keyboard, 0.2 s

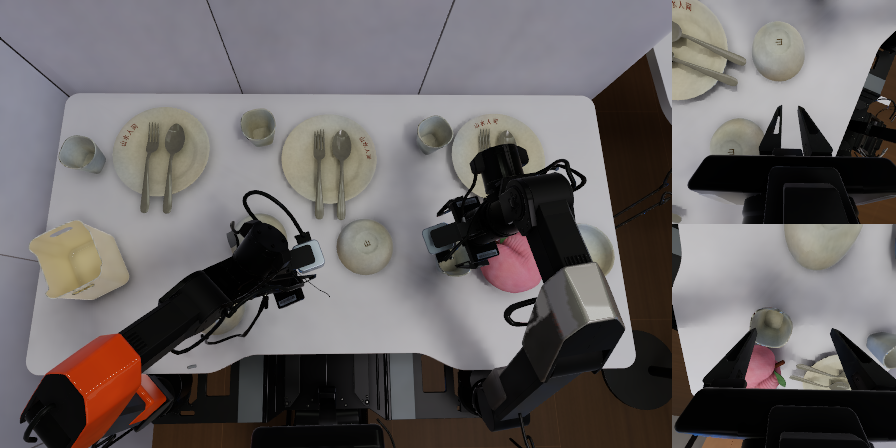R 229 740 144, -24 97 -4, -30 -3 95, 93. L -30 750 89, 58 79 19, 34 -3 -94, 22. Camera 850, 2 97 23, 100 -2 0

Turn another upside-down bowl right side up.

R> a25 f7 w6 k1 q2 j1 L> d2 f6 q1 j1 x1
